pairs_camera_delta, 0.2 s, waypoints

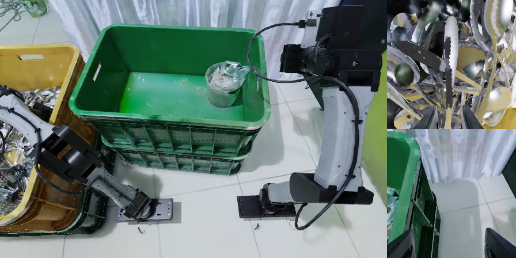R 282 -201 584, 5 -38 92, 100 3 -4, 59. L -500 -16 752, -1 17 99, 35 -92 16, 21. Camera 941, -2 -48 -87

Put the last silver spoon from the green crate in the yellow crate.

R: position x=+0 y=+0 z=+0 rotation rx=+0.1 ry=+0.0 rz=+0.0 grip=+1 | L: position x=+1 y=-14 z=-26 rotation rx=+1.2 ry=-2.5 rz=+3.6 grip=+1
